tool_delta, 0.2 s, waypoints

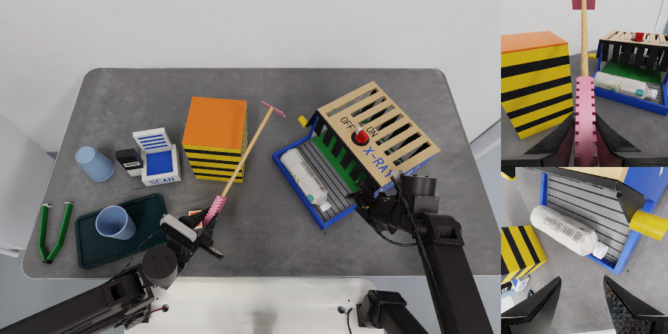R 257 724 245, -41 78 47, 59 62 -52, 46. L -92 703 210, 53 25 81, 84 1 -55, 18. Camera 893, 0 90 43, 100 0 0

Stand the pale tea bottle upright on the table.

R499492508493502523501 L500500500500500500482
